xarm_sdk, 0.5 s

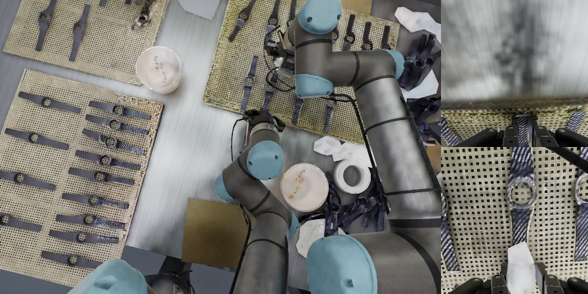R 850 71 37, 23 -3 -97, 12 99 0, 38. L 657 93 26, 60 -8 -80, 12 99 -1, 16. Camera 443 226 708, 10 -2 -99, 20 -98 4
right.set_servo_cartesian([849.6, 70.7, 37.3, 179.9, 13.5, 173.3])
right.set_gripper_position(364)
left.set_servo_cartesian([656.9, 92.6, 25.9, -179.6, 37.0, 173.4])
left.set_gripper_position(155)

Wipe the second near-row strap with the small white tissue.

right.set_servo_cartesian([866.3, 65.3, 52.2, 179.9, 13.8, 173.2])
right.set_gripper_position(0)
left.set_servo_cartesian([657.3, 92.2, 29.8, -179.8, 37.3, 173.3])
left.set_gripper_position(348)
